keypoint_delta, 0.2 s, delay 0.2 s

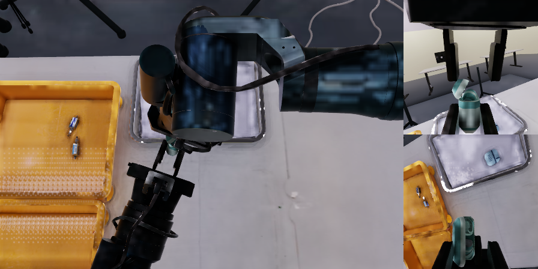R -31 561 246, -15 97 18, 93 20 -30, 40. L -53 608 224, 32 -17 93, 94 19 -29, 22. Camera 860, 0 92 39, 100 0 0

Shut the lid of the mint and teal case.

R508502498502501498502500498 L500499500479497506520505494
